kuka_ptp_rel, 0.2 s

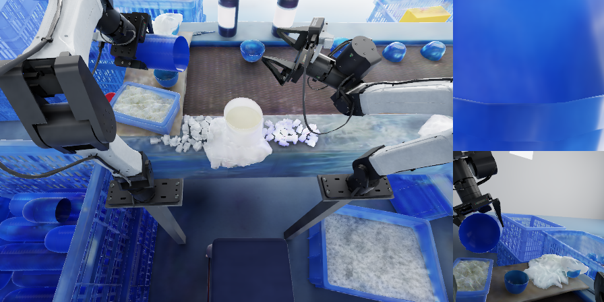R joints 31 71 27 57 -33 -2, 264 -45 288, 42 89 18, 88 -45 15, 97. L joints 5 79 80 -65 18 -71, 316 287 232, 44 -28 -86, 84 -22 50, 86. Camera -245 108 665, 49 -5 -87, -4 -100 3

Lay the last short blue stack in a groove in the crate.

R: PTP_REL {A1 0.00, A2 0.12, A3 0.08, A4 0.08, A5 -0.04, A6 -0.07}
R: GRIP(98.2)
L: PTP_REL {A1 6.12, A2 -0.53, A3 -1.49, A4 -1.96, A5 0.96, A6 5.65}
L: GRIP(72.4)
